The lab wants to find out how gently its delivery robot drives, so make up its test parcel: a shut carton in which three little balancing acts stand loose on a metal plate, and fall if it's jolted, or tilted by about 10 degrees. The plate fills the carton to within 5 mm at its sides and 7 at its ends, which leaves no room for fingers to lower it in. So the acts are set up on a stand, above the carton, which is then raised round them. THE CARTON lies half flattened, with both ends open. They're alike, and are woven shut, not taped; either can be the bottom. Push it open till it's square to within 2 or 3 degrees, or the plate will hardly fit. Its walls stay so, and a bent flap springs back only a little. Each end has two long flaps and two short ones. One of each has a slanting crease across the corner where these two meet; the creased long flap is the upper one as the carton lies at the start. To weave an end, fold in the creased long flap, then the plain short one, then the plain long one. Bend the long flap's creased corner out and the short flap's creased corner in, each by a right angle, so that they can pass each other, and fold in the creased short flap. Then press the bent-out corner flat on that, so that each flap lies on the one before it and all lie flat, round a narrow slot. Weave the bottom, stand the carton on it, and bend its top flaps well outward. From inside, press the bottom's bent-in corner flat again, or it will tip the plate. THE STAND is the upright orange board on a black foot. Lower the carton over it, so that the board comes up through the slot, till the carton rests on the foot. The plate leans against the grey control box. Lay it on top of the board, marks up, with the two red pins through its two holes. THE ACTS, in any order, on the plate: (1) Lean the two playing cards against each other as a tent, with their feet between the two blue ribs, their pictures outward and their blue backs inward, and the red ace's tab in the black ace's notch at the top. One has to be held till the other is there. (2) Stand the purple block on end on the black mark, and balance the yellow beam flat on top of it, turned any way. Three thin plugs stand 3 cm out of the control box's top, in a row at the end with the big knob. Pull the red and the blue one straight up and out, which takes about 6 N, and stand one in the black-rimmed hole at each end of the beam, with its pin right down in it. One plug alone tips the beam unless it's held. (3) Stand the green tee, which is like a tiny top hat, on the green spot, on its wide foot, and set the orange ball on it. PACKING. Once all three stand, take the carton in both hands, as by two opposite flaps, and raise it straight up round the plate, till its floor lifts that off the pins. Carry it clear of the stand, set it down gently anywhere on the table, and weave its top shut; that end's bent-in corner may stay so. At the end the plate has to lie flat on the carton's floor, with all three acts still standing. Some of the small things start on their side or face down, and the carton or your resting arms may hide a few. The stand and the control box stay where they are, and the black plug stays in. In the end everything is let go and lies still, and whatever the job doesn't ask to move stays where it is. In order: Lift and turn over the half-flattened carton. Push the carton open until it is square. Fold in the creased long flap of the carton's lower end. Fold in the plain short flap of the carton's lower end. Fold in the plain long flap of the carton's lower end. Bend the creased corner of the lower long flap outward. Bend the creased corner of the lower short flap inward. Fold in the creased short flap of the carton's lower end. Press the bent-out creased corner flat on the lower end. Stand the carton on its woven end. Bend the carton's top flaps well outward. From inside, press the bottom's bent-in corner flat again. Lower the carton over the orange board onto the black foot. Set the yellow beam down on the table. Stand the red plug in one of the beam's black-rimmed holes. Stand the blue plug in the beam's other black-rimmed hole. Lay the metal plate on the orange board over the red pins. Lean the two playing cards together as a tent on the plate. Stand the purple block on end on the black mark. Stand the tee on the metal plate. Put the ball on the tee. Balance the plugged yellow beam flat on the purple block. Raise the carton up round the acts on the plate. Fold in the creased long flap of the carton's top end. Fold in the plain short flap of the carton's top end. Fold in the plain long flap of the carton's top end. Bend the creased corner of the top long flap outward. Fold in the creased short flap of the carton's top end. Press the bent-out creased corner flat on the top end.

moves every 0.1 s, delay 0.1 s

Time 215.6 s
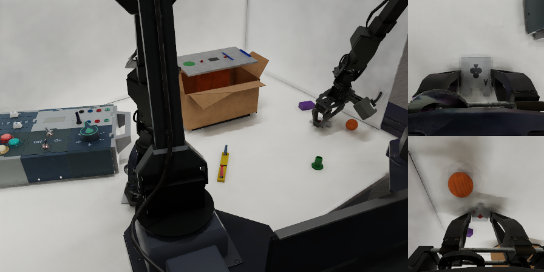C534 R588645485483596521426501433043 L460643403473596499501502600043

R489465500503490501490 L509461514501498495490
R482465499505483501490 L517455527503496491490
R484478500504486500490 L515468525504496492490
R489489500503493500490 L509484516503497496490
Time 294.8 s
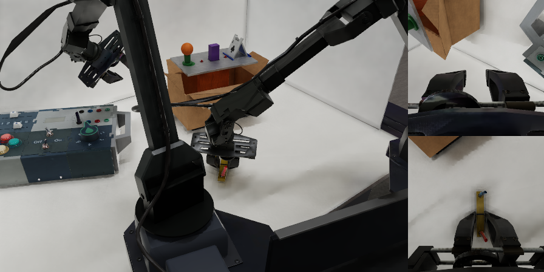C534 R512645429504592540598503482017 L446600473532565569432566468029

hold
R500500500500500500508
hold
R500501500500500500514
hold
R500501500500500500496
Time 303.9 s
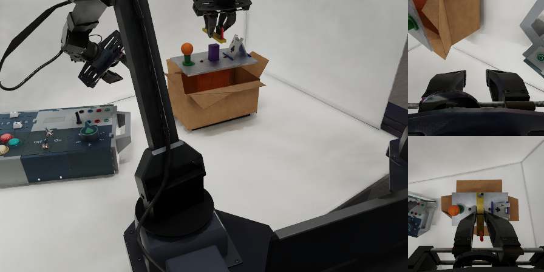C534 R508582495480591536591503541017 L446600473532565569432566468029

R499508503
R499508503
R499508503
R499506502
R499503501
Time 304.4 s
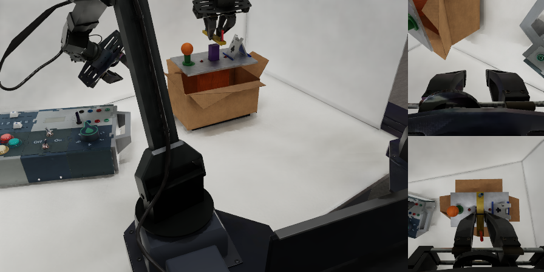C534 R508584495481591536591503541017 L446600473532565569432566468029

R499502500
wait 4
R500503501
R501505501
R501506500
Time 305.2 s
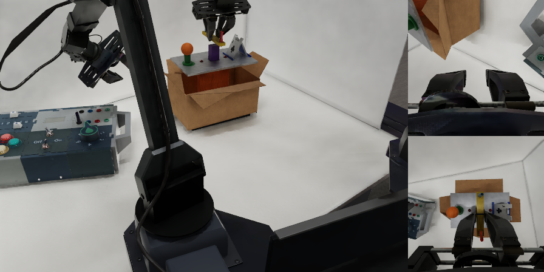C534 R507585496481591536591504540017 L446600473532565569432566468029

R501506500500500499505
R501506500
R501506499500500499507
R501504499
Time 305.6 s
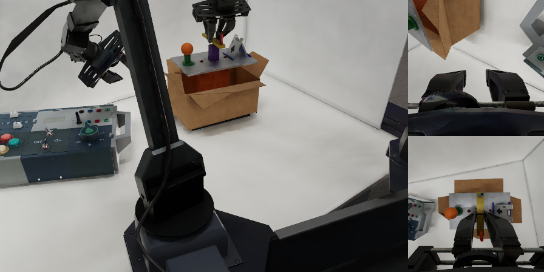C534 R507586496481591536592503540017 L446600473532565569432566468029

R501502499500499499514
R501502499
R501502499500499499496
R500502500500500500491
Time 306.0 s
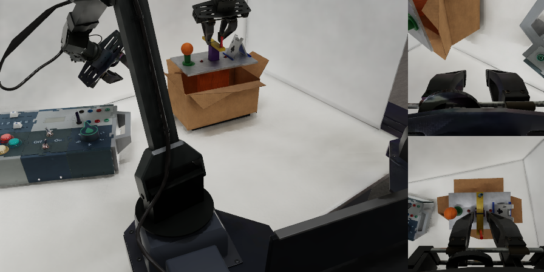C534 R507587496481592536592503540027 L446600473532565569432566468029

R500500500500500500508
R500500500500499500513
R500500500500499500508
hold
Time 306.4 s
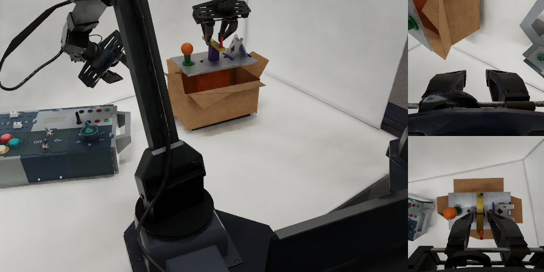C534 R507587496481591536591503540032 L446600473532565569432566468029

hold
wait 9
R500488499
R500476499
R504464502499500502494
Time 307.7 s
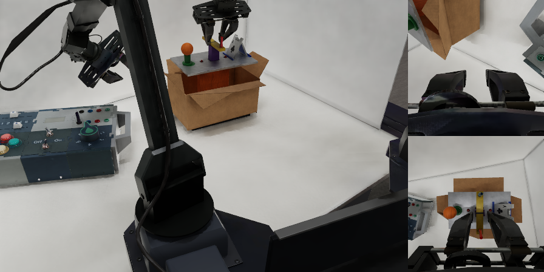C534 R508586496482592535591503541033 L446600473532565569432566468029

R508457503498500505494
R509461504498500506500
R520467508495500510500
R529477509492500514500
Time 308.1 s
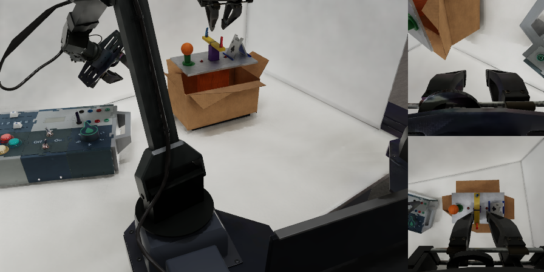C534 R510577496478592531591507541028 L446600473532565569432566468029

R528485509493500513500
R531492510492500513500
R532498507490499514500
R526497505491499512500
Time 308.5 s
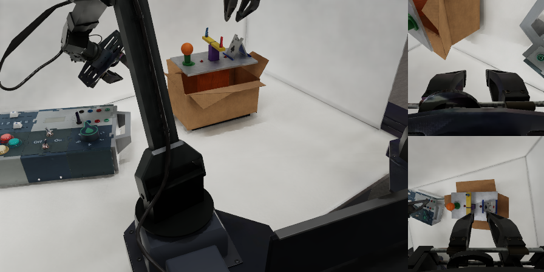C534 R521573500464591522588524541028 L446600473532565569432566468029

R529501508491500513500 L509499505498502499500
R531506507490499514500 L518499509496504498500
R526506505491500513500 L519499510496505498500
R527510507491501513500 L520501511496506498500
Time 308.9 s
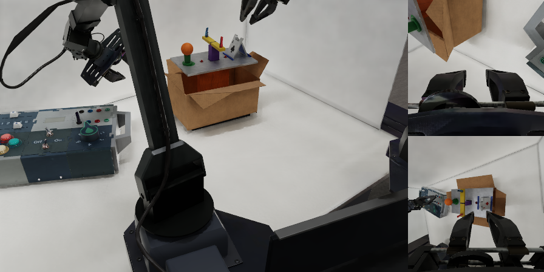C534 R532575503451586511582542539028 L449600474534567566433567467029

R527514506490499513500 L519501512495505498500
R526514506490499513500 L517501511495505498500
R525519507491500512500 L518500511496505499500
R523526506491500511500 L517500511496505499500
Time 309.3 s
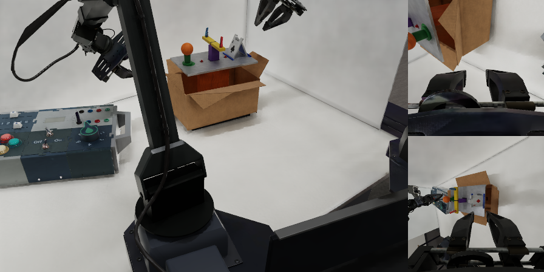C534 R543580506439579502575557535028 L455599477540569560433567468029

R520530504491500510500 L517501511496505499500
R513524503492500507500 L512501508497504499500
R505524501494500504500 L510500507497503499500
R499525499497499502500 L509501507497502499500
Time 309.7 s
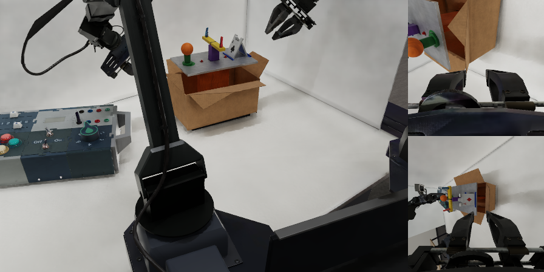C534 R550588508431573497569566531028 L460599480544571555433567468029

R496525499 L509501507498502499500
R497523499 L509500506499503500500
R497519499 L507500506
R497517499 L505500505499502500500
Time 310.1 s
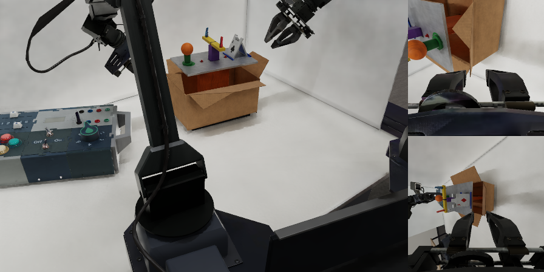C534 R550595509431572496568567531028 L463599482546572552433566468029

R497514499 L504500505
R498514498 L504501504499501499500
R498514498497500501500 L505500504
R498514499 L505500504499501500500
